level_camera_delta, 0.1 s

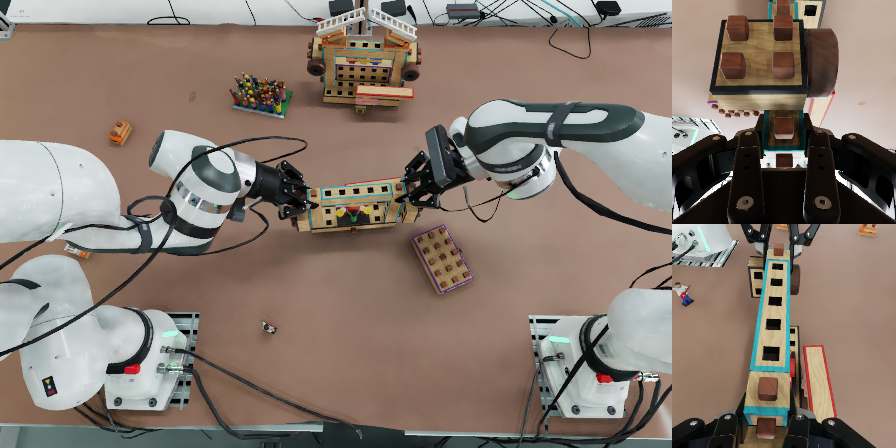R 142 861 372, -72 69 -9, -10 2 99, 32. L -60 853 355, 72 70 3, -10 6 99, 32. Camera 1044, -1 95 33, 100 1 0

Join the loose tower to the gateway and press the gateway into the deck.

R497498495507501498468 L500497493507497500468
